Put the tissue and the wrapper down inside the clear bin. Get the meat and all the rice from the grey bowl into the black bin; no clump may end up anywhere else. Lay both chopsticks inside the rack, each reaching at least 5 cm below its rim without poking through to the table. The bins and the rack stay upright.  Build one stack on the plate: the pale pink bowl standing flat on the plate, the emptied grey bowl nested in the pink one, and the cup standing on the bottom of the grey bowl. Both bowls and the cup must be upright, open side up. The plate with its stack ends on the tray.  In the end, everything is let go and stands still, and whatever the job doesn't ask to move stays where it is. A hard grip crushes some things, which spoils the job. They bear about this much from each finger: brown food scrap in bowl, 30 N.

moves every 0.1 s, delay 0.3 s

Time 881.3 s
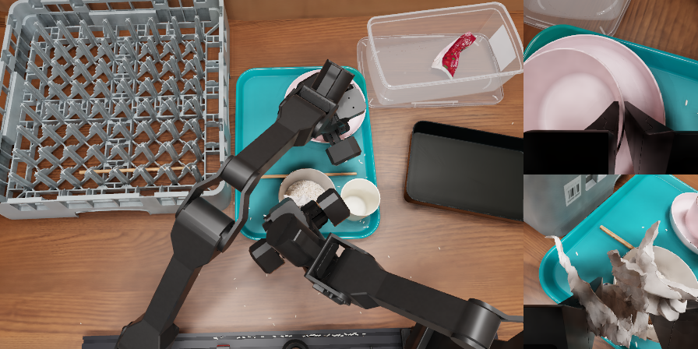C571 R510708305474570566580478555033 L543720358541584536541519411002

hold
hold
hold
hold
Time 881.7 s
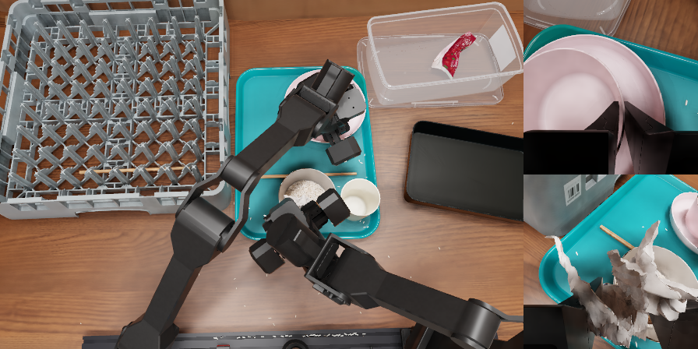C571 R511708305474570566580478555033 L543720358541584536541519411002

R498510505 L500500499500500500524
R496521511 L500500500500501500523
R496525511 L497489499500500500519
R496522509 L497475498
R497519507 L486473496
R498516507 L476475497
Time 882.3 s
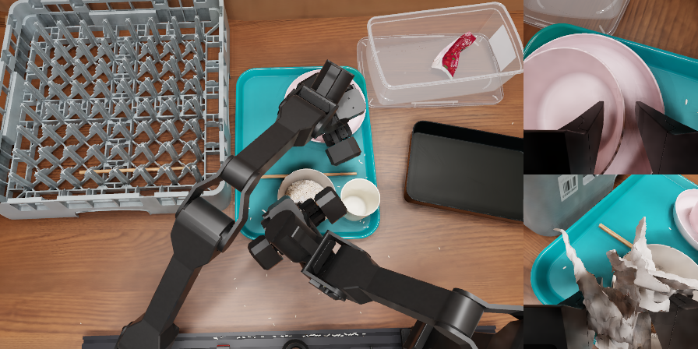C571 R509714308473570567580478555034 L542719358541584536540519410026

R500512503500500499466 L457482496
R501506501500500499466 L444485496500500501500
R502504499499500499472 L436485496
R502504499499500499472 L435485495501500501500
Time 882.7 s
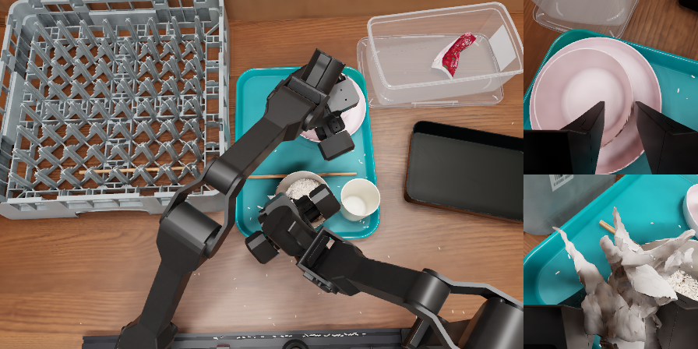C571 R507719311473568568581478555029 L533708357541584536541518411026

R503504499499500499472 L438485494
R503504499 L442487495500501501500
R503504498 L457490496
R503504498 L469493497
